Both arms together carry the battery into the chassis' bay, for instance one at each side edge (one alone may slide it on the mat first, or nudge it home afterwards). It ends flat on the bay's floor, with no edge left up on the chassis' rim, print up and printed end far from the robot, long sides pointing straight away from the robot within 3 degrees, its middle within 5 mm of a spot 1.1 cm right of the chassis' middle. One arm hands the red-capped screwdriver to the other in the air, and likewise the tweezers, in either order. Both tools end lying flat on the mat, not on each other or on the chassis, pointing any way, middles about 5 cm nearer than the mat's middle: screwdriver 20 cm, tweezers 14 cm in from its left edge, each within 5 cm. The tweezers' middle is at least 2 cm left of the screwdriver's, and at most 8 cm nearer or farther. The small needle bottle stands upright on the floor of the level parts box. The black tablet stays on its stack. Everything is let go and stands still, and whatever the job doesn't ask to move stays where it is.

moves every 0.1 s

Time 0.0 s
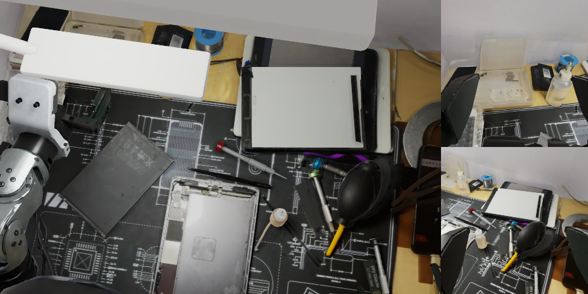C574 R550656260474525593597505525082e529658187 L456663324528531591596497472082e438673251

Re502489490
Re505477481
Re508468477
R499497502e509466481
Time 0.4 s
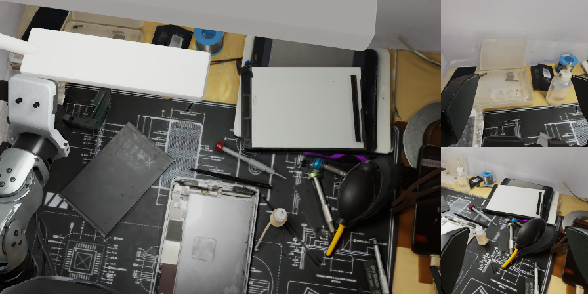C574 R550657259474527593597505526082e531650182 L456663324528531591596497472082e438673251

R499497502e510465485
R500497502e511463488
R501498501e514459491
R502499500e513459494
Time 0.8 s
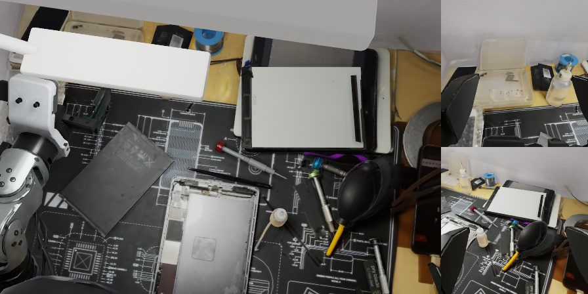C574 R550656259473526593596504527082e534640178 L456663324528531591596497472082e438673251

R502499500
R502500500
R502502499
R502503498
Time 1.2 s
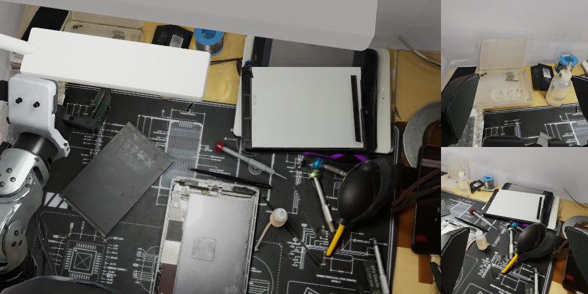C574 R550656260474525593596504526082e536635178 L456663324528531591596497472082e438673251

R501502498
hold
hold
hold
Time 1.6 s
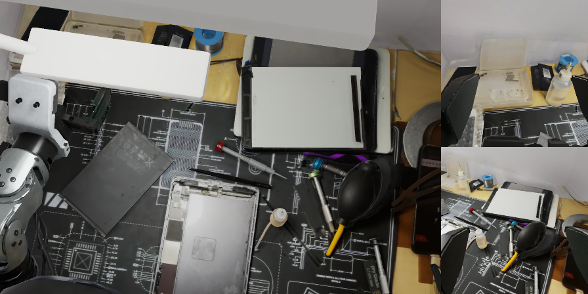C574 R550656259474525593597504526082e536634177 L456663324528531591596497472082e438673251

hold
R494501514498501501460 L498506504499501500460
R487502527497501502460 L496511509499501500460
R480503536496501504466 L494515512499502500472
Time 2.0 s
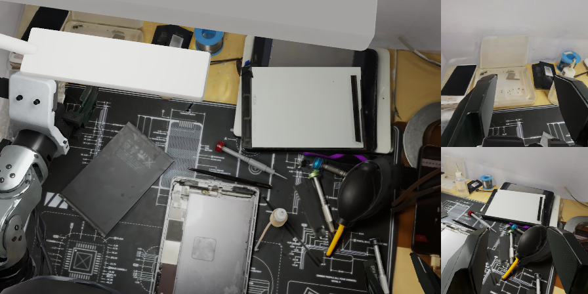C574 R548656265475527593597506525044e540633180 L456666325528532590596497471046e437673251

R486504525497501503486 L496511509499501499491
R484505524495502504495 L496511509499501499492
R482506528495503504500 L495513509499502499493
R475506534494502505500 L493516511498502499500
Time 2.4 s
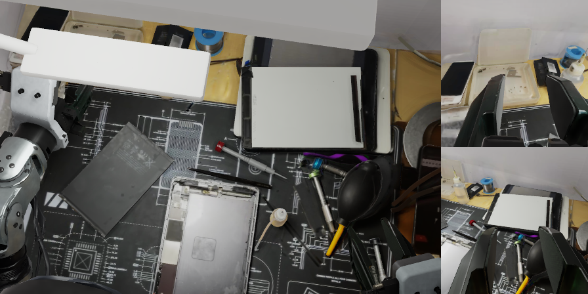C574 R542657276476530592597510522034e546634187 L455671328531534589595496468035e435673250

R483507523495502504500 L494511508
R481510520493503505500 L495511507499501499500
R478511522493504505500 L495512507499502499500
R470511528492502506500 L493517507498503500500
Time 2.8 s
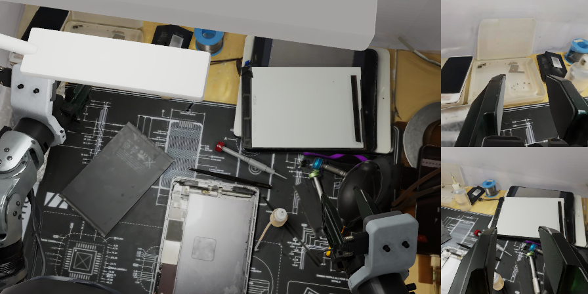C574 R535659285478533592597517518034e552636197 L453676330534536587594494466035e434673250

R479511517493502505500 L494512505
R477515514491503505500 L495512502498503499500
R474517515491504506500 L496514500497504499500
R465516519490503507500 L494517499495504499500
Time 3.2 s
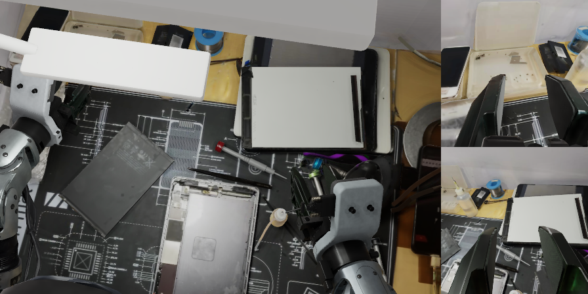C574 R527661293479538590596525512034e555640208 L452682331537540584592493462035e431673250

R475517510491502505500 L496511500497503499500
R474520507489502504500 L497510496497503498500
R471519508490504505500 L498510492497504498500
R462518511490504507500 L498511490496505498500
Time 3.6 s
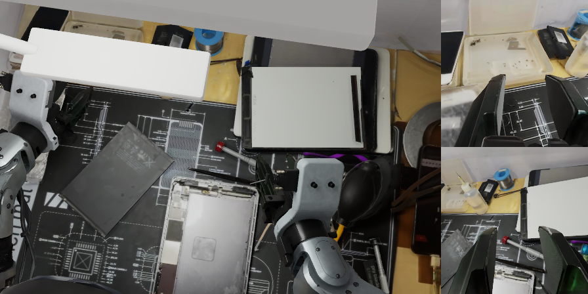C574 R517667297479546586594535504034e553648219 L451687329541544580590490459035e430672249

R473515505492502504500 L499506494497503498500
R473515503491502504500 L500505492497503498500
R470515503491503505500 L501506488496504498500
R460516504491503507500 L500508484496505499500
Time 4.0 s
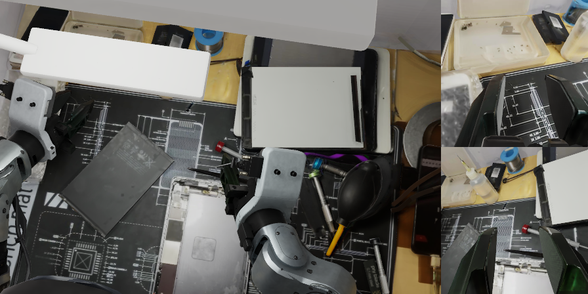C574 R506673298479555581590542495034e547656228 L451690325545547576588487455035e428673247

R473511502494502504500 L501502489498504499500
R474510500494503504500 L502501488498504499500
R471511500494504504500 L503501485497504498500
R461513499493504507500 L503503480496505498500
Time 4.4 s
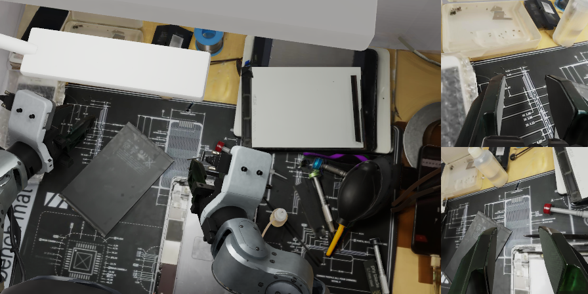C574 R496680297478562575586549485034e539662232 L452693320549550571586484452035e426673244

R474508500496502503500 L503500486498504498500
R474508498496502504500 L503498487498504499500
R470509497495503504500 L503499485497504499500
R462511495494503507500 L503500481496504499500
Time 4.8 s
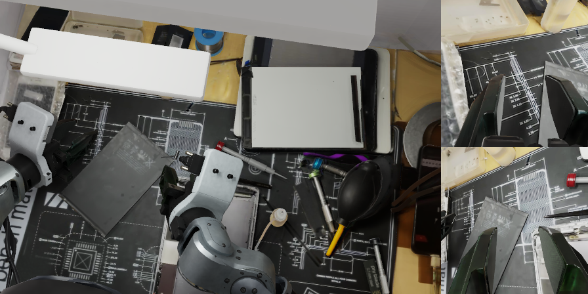C574 R486685296477568570581553476034e531667234 L453694314553553566584481448035e425673241

R473509496496502504500 L502499485497503498500
R477507496497502503500 L502498488499502498500
R478505496498501503500 L501498490499502499500
R477503495498501503500 L501498490
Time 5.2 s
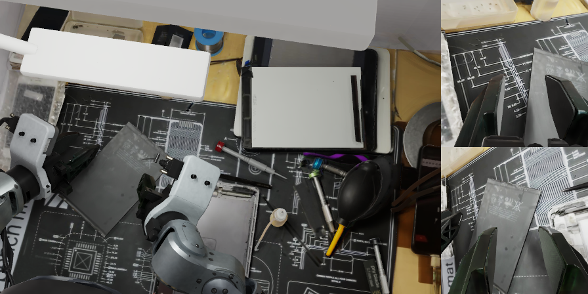C574 R479690294476572566577555468034e523669233 L453694310555554563582479446035e424673238

R482502496499500502500 L501497492499502499500
R484500497500500502500 L501498493
R486499499 L500498494499501499500
R486497499501499501500 L500498495
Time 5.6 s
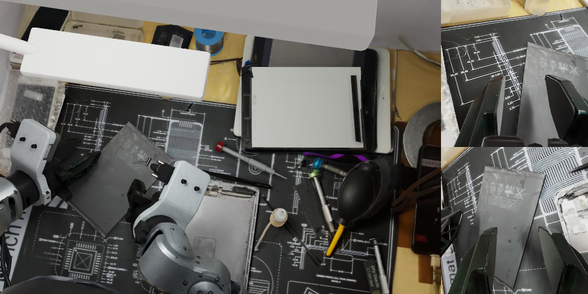C574 R476692292476574563575555464034e520670233 L454694308557555562581478445035e423673237

R487497499501498501500 L500498496
R487496499501498502500 L499498496499501499500
R488496499 L499499496
R487496499502499502500 L500498496
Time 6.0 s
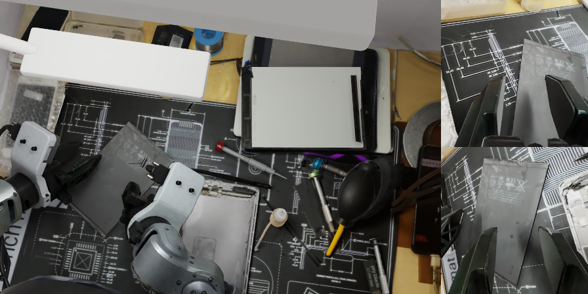C574 R473694291476575562574556461034e518671232 L454694306558555560580477444035e423673237

R489495500503498501500e492501499 L499498498
R491493501503498501500 L499498499
R493492502504497500500 L499498499
R494491503504498500500 L499498499
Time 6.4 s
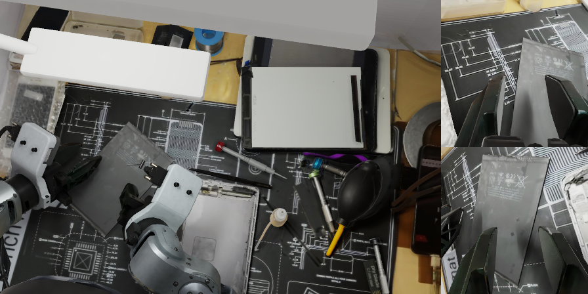C574 R473694291476575561573556460034e517671232 L454694306558555560580477444035e423673236

R493492502504497500500 L499498500
R493492502504497500500
R494493502503498500500
R496494501
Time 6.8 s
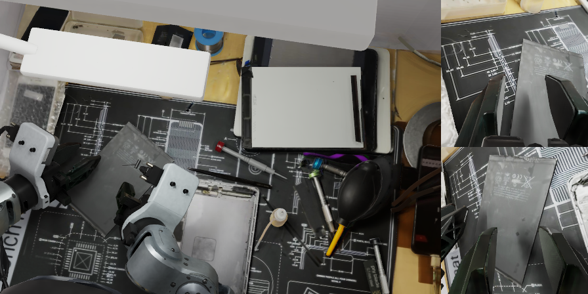C574 R471693291475574563574557463034e517671232 L454694306558555560580477445035e423673236

R498496501
hold
hold
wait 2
R499509499 L501509499
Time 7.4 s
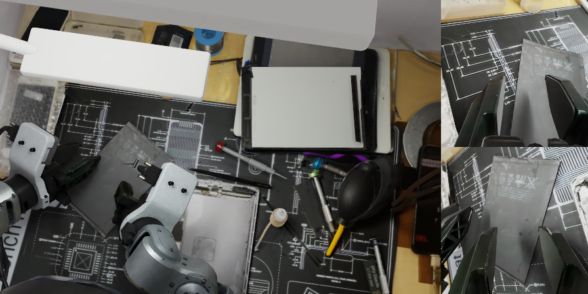C574 R471692292474573563574557464034e516671232 L454694306558555560580476445035e423673236

R498518499 L503517499
R498525498 L504523499
R498525498 L504524499
R498519499 L503518499
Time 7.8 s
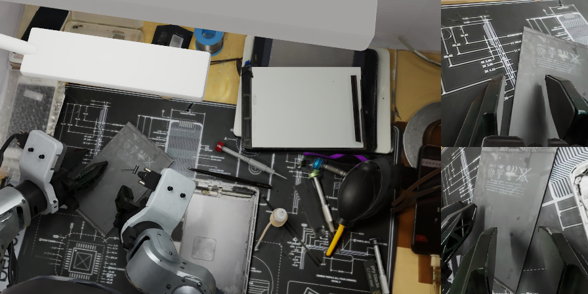C574 R470699291475573563574557464034e516671230 L456700305558554560580475445035e424673234

R498514500 L503513498
R497508502500499501500 L503508497
R496505502 L505506495
R496505501 L506506493498501500500
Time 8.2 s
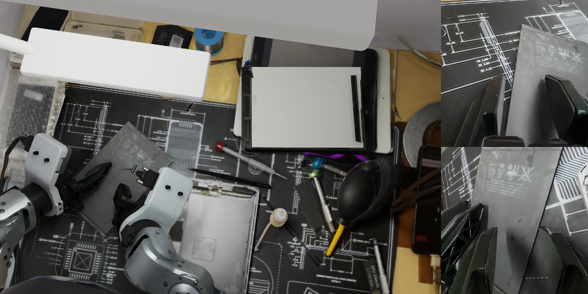C574 R469700293473572564573559465034e515671231 L457701305558553562580476445035e425674233

R496505501 L506506492497501500500
R496504501499499500500 L506506492497502500500
R497504501 L508507490496503500500
R496504500500499501500 L510507489496504499500
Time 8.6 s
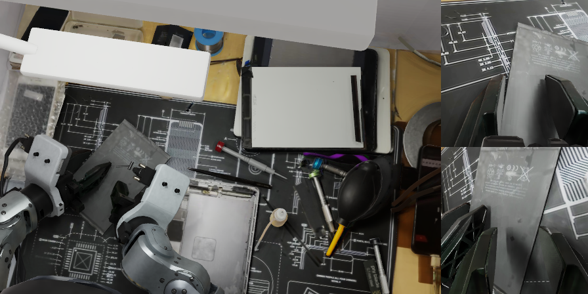C574 R468700294474572564574558465034e515671232 L456701305557553563581478446035e425674233

R495503500 L512507488495505498500
R499504504501495499500 L515506491493505498500
R503504508502492496500 L518506493491504498500
R506505511502490495500 L520506494489504497500
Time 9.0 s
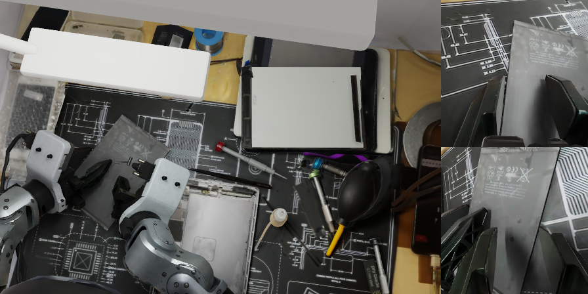C574 R469700296473571565577556471034e516670234 L457702306555556562582478447036e426674235

R507505511501490495500 L521506495488504497500
R508505511501490495500 L522505495488505496500
R508505511501490495500 L523505495487505496500
R508505511501490495500 L523505494487505495500
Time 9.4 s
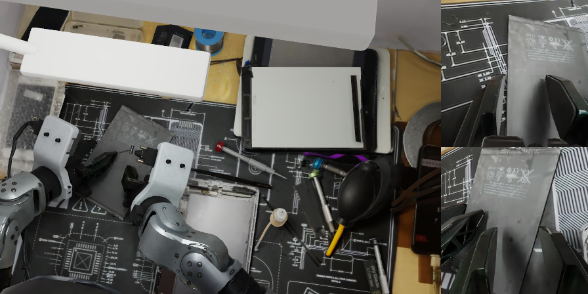C574 R472701301471571565584550482034e520668239 L459701309553562558583475450036e428674241

R508505511502490495500 L523505494487505495500
R504497507501493498500 L521497492491505495500
R501489502500497500500 L519488490494506495500
R497482500 L517482490496506495500
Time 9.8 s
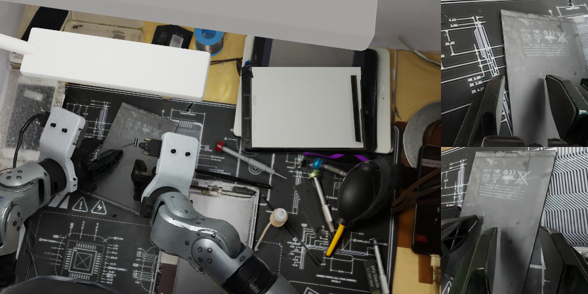C574 R475700303473572563589545488034e522666242 L461700309554566552583471452036e429673245

R494475501500499503500 L515477493498505495500
R492479502501498505500 L513483495499504495500
R492486501501498505500 L513490494499504496500
R492491501501498505500 L512495495499504496500
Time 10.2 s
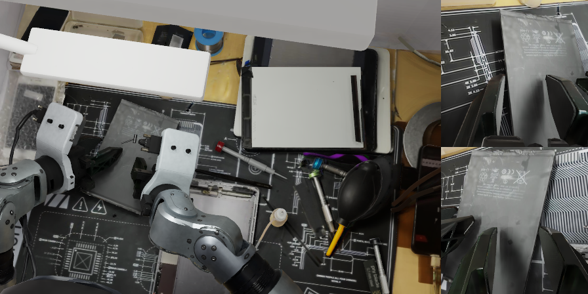C574 R476697303473573563589544487035e523665243 L461696309554566552582470452036e430673247

R491491502501498505500 L512496496499504496500
R491492502501498505500 L513496496500505496500
R492492502501498505500 L513496496500505496500
R492493502502498504500 L512497496500505496500
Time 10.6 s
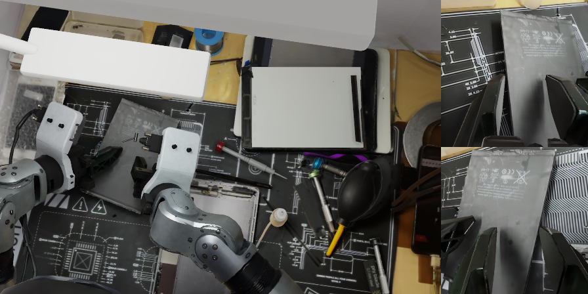C574 R476696303472573562588545487035e523665243 L461696309554566552582470452036e430673247

R492493501502498503500 L511498496499504496500
R492494501502498503500 L511498496499504496500
R492494501502498503500 L511499495499504496500
R492494501502498503500 L511499495499504497500
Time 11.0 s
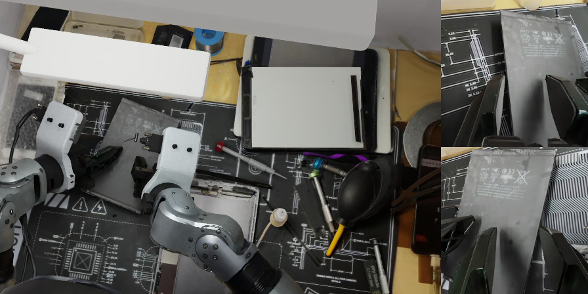C574 R476696303472573563588545487035e523665243 L462695309555565552582470452036e430673247

R492494501501498503500 L511498495499504497500
R492494501501498503500 L510499495498504497500
R492494501501498503500 L510499495498504497500
R492494501501498503500 L510499495498504497500
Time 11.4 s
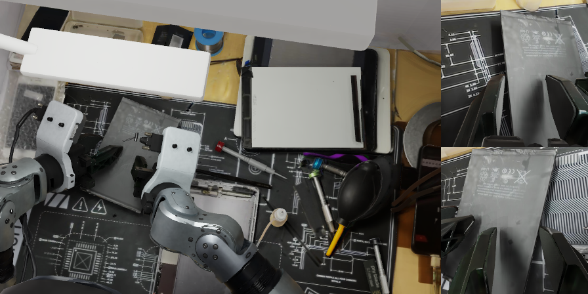C574 R476696303472573563588545487035e523665243 L462695309555565552582470451036e430673248

R492494500501498503500 L510499495499504496500
R492494500501498503500 L510500495499503496500
R502495490501496503500 L519499482498505494500
R512495479501494504500 L528498470497507492500
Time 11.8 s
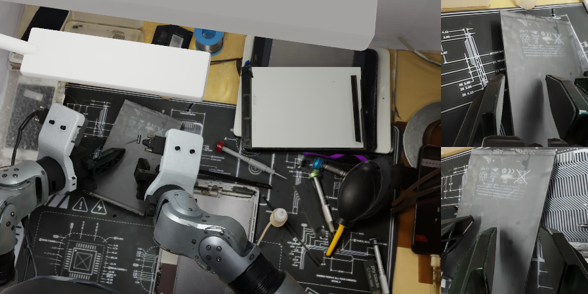C574 R478697301472574562589544487035e525665242 L464696307557564551581467451036e430673246

R509494482502495504500 L526497473497507493500
R509492481502494504500 L526496473498507493500
R512493477501493504500 L528497469497507492500
R510494481501494504500 L526498472497507492500
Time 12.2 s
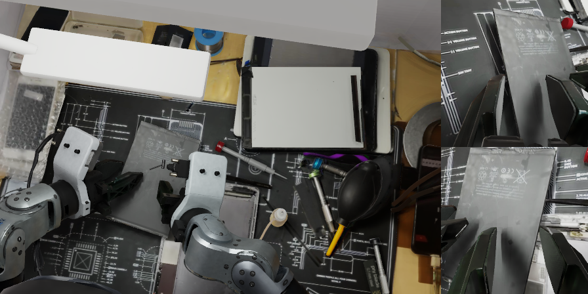C574 R486697293469574560590544492035e534665234 L471695298564562547576461448036e433676240

R509492481501495505500 L525496472498507493500
R512493477501494505500 L528497469498507493500
R510494481501495504500 L525497472498506493500
R510493481501494504500 L526496472497506493500
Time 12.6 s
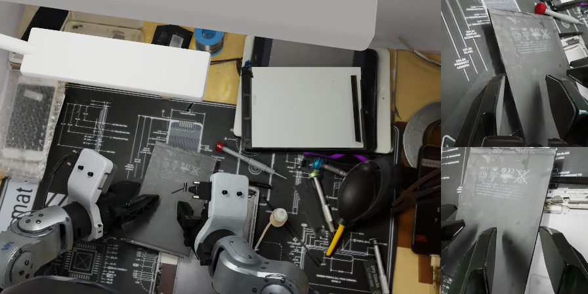C574 R492697286466573559590544496035e540663227 L476695290568559543572456447036e435676234

R513494478501494505500e516492474 L528496468497507492500e501500481
R510495481501495504500e511494477 L526496471497507493500e498499485
R510494484501495504500 L524495474498507493500
R511493485502495503500 L525494475498506492500
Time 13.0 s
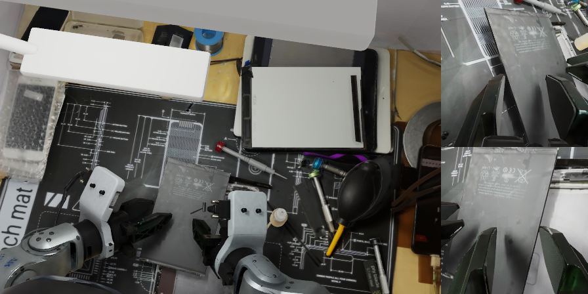C574 R498696280463573557589545500035e545660220 L482695283572557540568451445036e435676229

R512495481501495504500 L526496470496507492500
R505495489501497504500 L519495480498505494500
R503495492501497504500 L517495483499505495500
R503496492501498504500 L517496483498504495500
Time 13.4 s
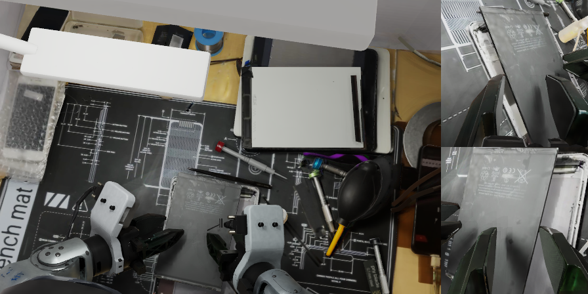C574 R502696275461573556589545503035e548655215 L486695278575555537565448445036e436676225

R504496490501497504500 L518496481498505494500
R502495492501498503500 L516496484498505495500e495498494
R500495494501498503500 L514496486499505495500e493498497
R500496494501498504500 L513496485498504495500
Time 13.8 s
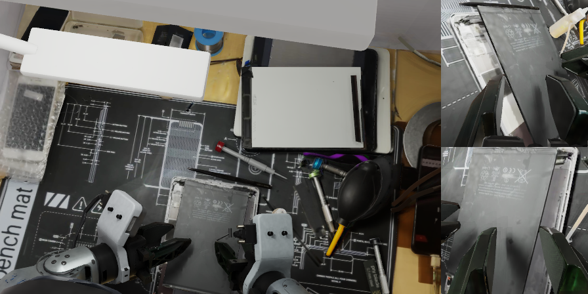C574 R505696273460573555589545504035e550653212 L488694275577553536563446444036e435675223

R500497494501498504500 L514497485497504495500
R500497494501498504500 L514496485497504495500
R500496495501498503500 L513496486498504496500
R498496496500499503500 L511496488498504496500
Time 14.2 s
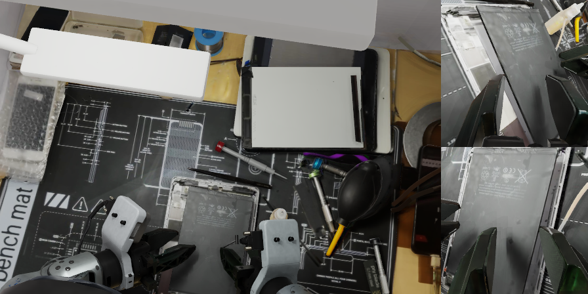C574 R506696271459573555589545506035e551651210 L490695273578553534562445444036e435675222

R496496498500499503500 L510496490499504496500
R495496498500499504500 L509496491499503496500
R495497498500499504500 L509496491499503496500
R494497498500499504500e497503497 L508497492498504497500
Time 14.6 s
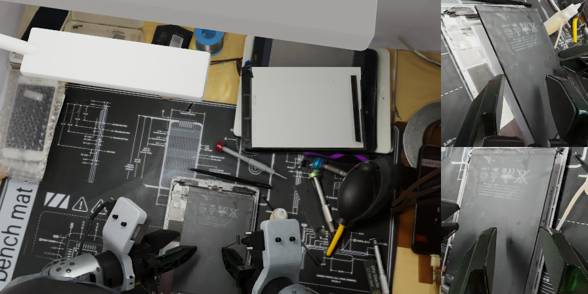C574 R507696271459573555589545506035e551650210 L490694272578552535562444444036e435675221

R494497498500500504500 L508497492498504497500
R494497498500499504500 L508497491498504497500
R494497497500499504500 L508497491498503497500
R494497497500499504500 L508497491498503497500
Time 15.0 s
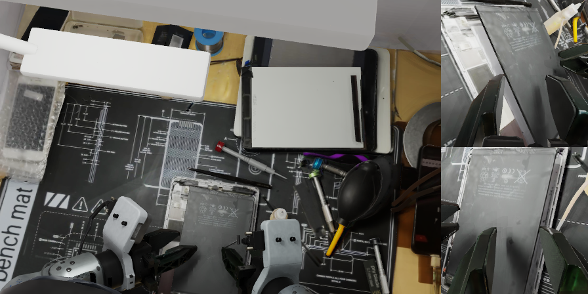C574 R507696271460573555589545506035e551651209 L490694272578552534562445444036e435675222

R494497498500499504500 L508497491498503497500
R494497498500499504500 L508497492499503497500
R494497498500499504500 L508497492499503497500
R494497498500499504500 L508497492499503497500
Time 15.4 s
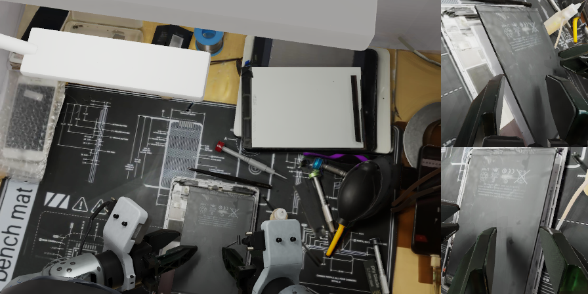C574 R507696271460573555589545506035e551651209 L490694272578552535562445444036e435675221

R494497497500499504500 L507497492498504497500
R494497497500499504500 L507497491498504497500
R494500497500499504500 L508500491498504497500
R494502497500499504500 L508502491499503496500
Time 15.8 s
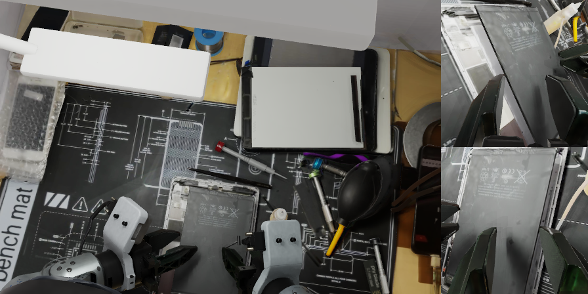C574 R507696271460573556589545506035e551651209 L490695272578552534562445444036e435675221

R494505496499499504500 L508505490499503497500
R494506495499499504500 L508506489498503497500
R494504496499499504500 L508504490498504497500
R494501496499499504500 L508501491498504497500
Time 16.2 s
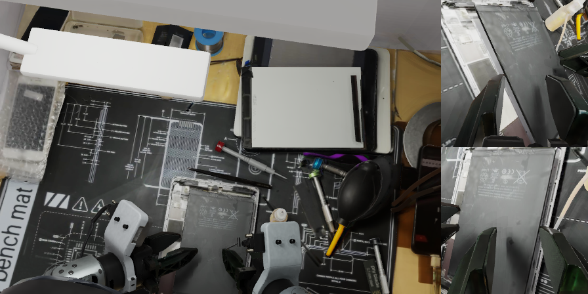C574 R507698271460573555589545506035e550652209 L490697272578552534562444444036e434675220

R501500497500499502500 L500500496499502499500
R507501498500500500500 L494501501500500500500
R507501498 L493501501
R509499499 L494498502
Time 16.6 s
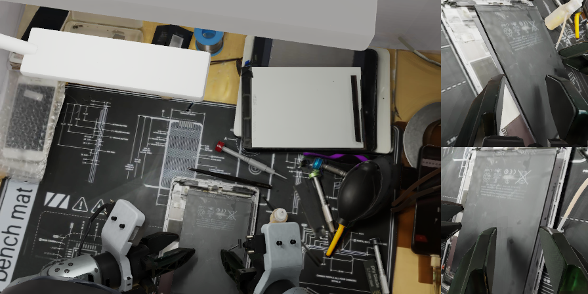C574 R506697270456571555588548508035e550651208 L489696272579551533560443444035e433675221

R511497498 L495495501
R510486498499502498500 L495485501
R509477498498502498500 L495476501500498503500
R509484497498503497500 L495484500500498504500
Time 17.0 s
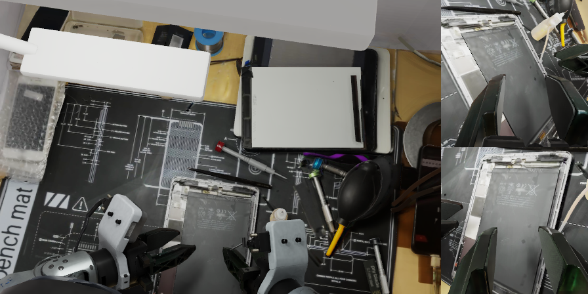C574 R507691271455570556587548509034e552648208 L490689272581548533558442443035e436675223

R508495497498502497500 L494497498499499504500e498500503
R508503498498503497500 L493507499499499504500e490499499
R510505499498503496500 L495505500499498502500
R510506499498503496500 L496505501499497502500
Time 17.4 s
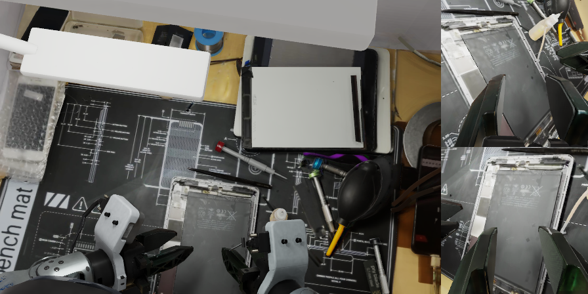C574 R507689270456570556587548509034e553647208 L489688272581549533559443442035e436676224

R510505499498502497500 L496506501499498503500
R508505499498502498500 L497505502500499503500
R505503499 L497504501
R502502499 L498503501
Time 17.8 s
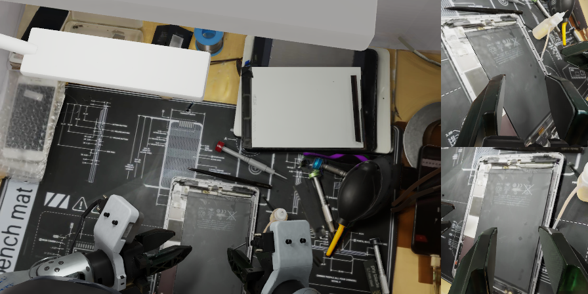C574 R509690270458572556588547506034e553646208 L489689272579551534560444443035e436676223

R502501499 L498501501
hold
hold
hold
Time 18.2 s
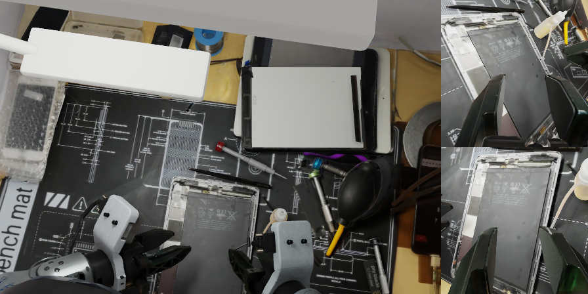C574 R509691270458572556588547506034e553646208 L488689272579552534561444444035e435676224

hold
R504496500502493496500 L504500506506506499510
R508493499503487492500 L508500512511511498510
R511491499505482489500 L510501516515514498512
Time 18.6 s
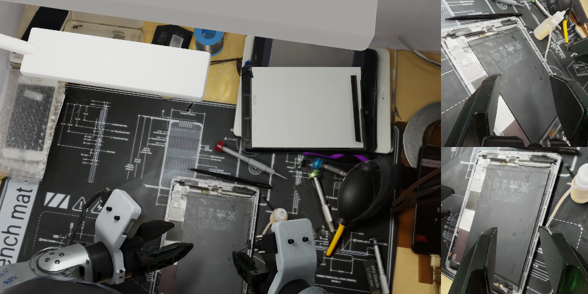C574 R511689269457574552590542515034e555643209 L489689274582549531555449434045e431675228

R510490500506482490500 L513500516515515497507
R509490501506481490500 L513501516516516497500
R509491502506481489500 L513501515516516497500
R508493502506481489500 L513501514516515498500
